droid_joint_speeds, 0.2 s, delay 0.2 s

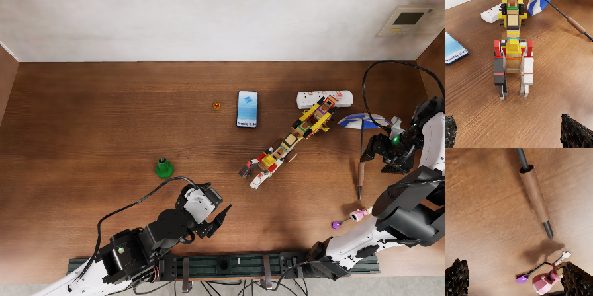R joints -37 107 93 -84 -4 -8, 266 -428 135, -7 14 -99, -48 -87 -9, 62. L joints -60 33 26 -17 -10 -4, 161 30 203, 60 -69 -41, -76 -65 -1, 74. Camera 14 29 860, 39 -2 -92, -2 -100 1

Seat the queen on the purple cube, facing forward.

[-0.36, -0.02, -0.20, 0.03, -0.05, 0.29, 0.34, 0.00, 0.00, 0.00, 0.00, 0.00, 0.00, 0.21]
